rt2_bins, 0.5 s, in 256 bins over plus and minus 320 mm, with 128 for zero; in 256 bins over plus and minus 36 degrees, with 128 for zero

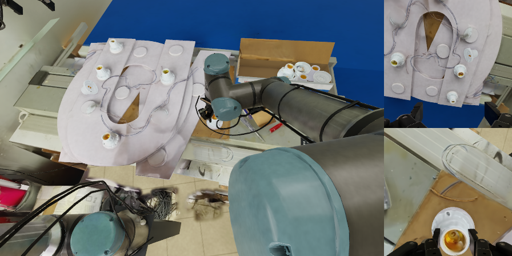R 492 22 46, 0 0 -100, -52 86 0, 43. L 521 526 484, 41 9 -91, -22 98 0, 88. Camera 78 -7 752, 44 15 -89, 17 -98 -8

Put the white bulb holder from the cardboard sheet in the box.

0 128 128 140 128 128 128 247 128 128 128 128 128 128 0
